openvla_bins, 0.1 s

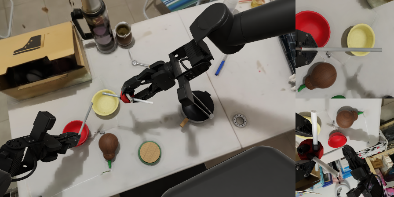R -63 -13 651, -80 44 41, -59 -42 -69, 48. L -262 143 737, 38 -5 92, 82 47 -31, 7. Camera 862, 0 -31 -95

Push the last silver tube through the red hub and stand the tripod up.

126 128 128 125 129 129 6 133 128 127 130 130 132 0
